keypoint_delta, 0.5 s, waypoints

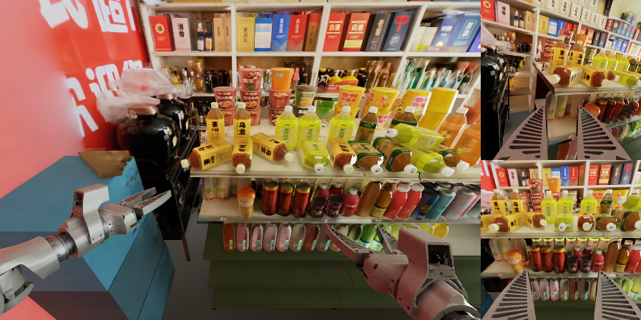R 288 411 323, 0 37 93, 100 2 -1, 119. L -251 405 455, 43 23 88, 90 -16 -40, 56. Base. Camera 446, 0 53 85, 100 0 0

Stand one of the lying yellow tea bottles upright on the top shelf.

R500500500504500500495500500 L445505650568483399608459467 B500500499
